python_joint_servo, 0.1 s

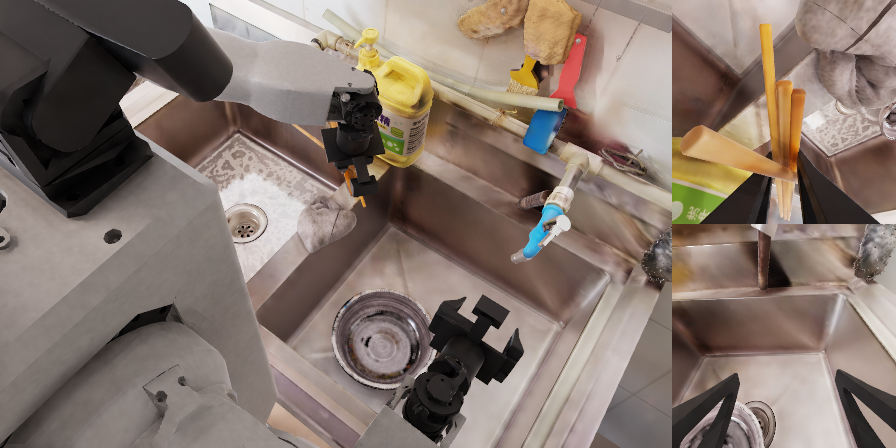R joints 30 -3 -3 126 -4 -26 1, 446 -249 255, 94 0 -35, -1 -100 -2, 89. L joints 70 40 -90 -99 -27 22 84, 563 109 269, 12 16 -98, -75 66 1, 21. Camera 17 -264 1041, 45 33 -83, 60 -80 0
right.servo_j([0.532, -0.046, -0.052, 2.197, -0.074, -0.454, 0.021])
right.gripper.move(0.089)
left.servo_j([1.215, 0.698, -1.571, -1.731, -0.465, 0.380, 1.468])
left.gripper.move(0.021)

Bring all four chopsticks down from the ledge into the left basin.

left.servo_j([1.239, 0.718, -1.561, -1.749, -0.465, 0.387, 1.483])
left.gripper.move(0.000)
